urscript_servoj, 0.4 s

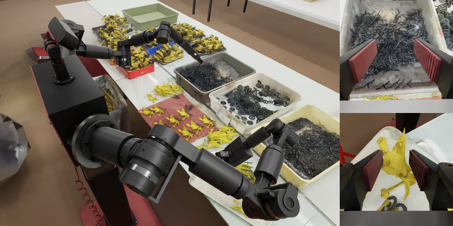R joints -69 40 85 -83 95 114 -118, 355 -359 75, -48 28 -83, 50 86 0, 41. L joints 23 74 -61 -75 -22 88 -49, 744 246 242, 67 -5 -74, -6 -100 2, 58. Camera -104 -704 956, 40 61 -69, 84 -55 1
servoj([-1.2010, 0.7019, 1.4790, -1.4526, 1.6546, 1.9918, -2.0536]) # right
rq_move(134) # right
servoj([0.4034, 1.2873, -1.0655, -1.3130, -0.3878, 1.5313, -0.8554]) # left
rq_move(81) # left

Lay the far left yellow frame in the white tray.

servoj([-1.2112, 0.6972, 1.4885, -1.4541, 1.6543, 2.0040, -2.0670]) # right
rq_move(186) # right
servoj([0.4087, 1.2874, -1.0637, -1.3024, -0.3882, 1.5290, -0.8542]) # left
rq_move(77) # left
